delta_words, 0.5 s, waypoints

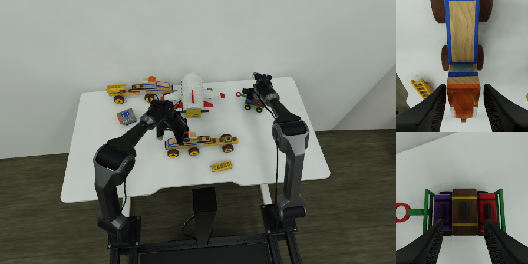R 282 907 718, 14 87 48, 96 0 -28, 47. L -57 874 486, 34 94 3, -9 0 100, 43. Camera 1007, -1 87 50, 100 1 0

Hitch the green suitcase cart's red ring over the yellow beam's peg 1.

R right 3 down 13 away 9 tipaway 0 open 1 L right 1 tipaway 0 open 1
